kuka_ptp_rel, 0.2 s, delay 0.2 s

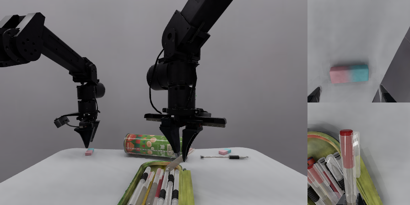R joints 39 121 85 -51 2 68, 315 -57 69, 0 2 -100, -50 -86 -2, 10. L joints -7 157 146 -72 0 -108, 535 227 42, 7 -1 -100, 98 17 6, 60. Camera -28 -8 190, 100 2 -3, 2 -100 -1

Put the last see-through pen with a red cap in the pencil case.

R: PTP_REL {A1 2.07, A2 2.20, A3 2.72, A4 -0.65, A5 0.22, A6 -2.84}
R: GRIP(0.0)
L: GRIP(60.2)
